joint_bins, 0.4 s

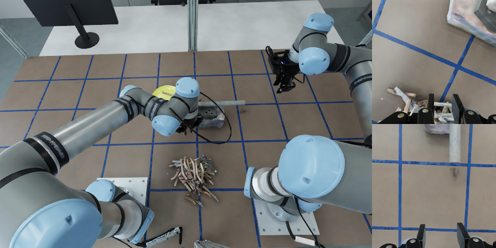R joints 73 -101 107 -97 -87 -110, 438 -351 286, 1 3 -100, 100 6 1, 42. L joints -122 -83 -121 -66 91 -55, 281 49 187, 0 0 -100, 36 -93 0, 25. Camera -130 40 975, 49 2 -87, -1 -100 -3

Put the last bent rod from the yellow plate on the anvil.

128 128 128 128 128 128 123 157 97 159 128 126 106 87
